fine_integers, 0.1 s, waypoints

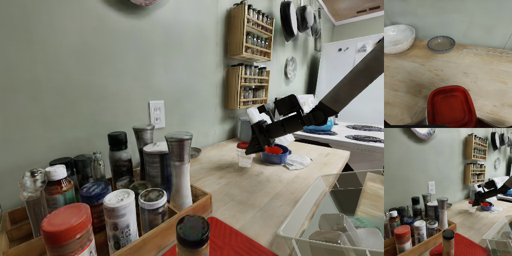R 458 98 68, 86 22 -45, 25 -97 0, 70. Camera 130 688 289, 74 -64 -20, -66 -75 -1
45839,9833,6756,-25468,-3265,-15687,6951

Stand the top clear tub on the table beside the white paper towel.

45280,9633,11450,-25378,-3259,-15822,6287
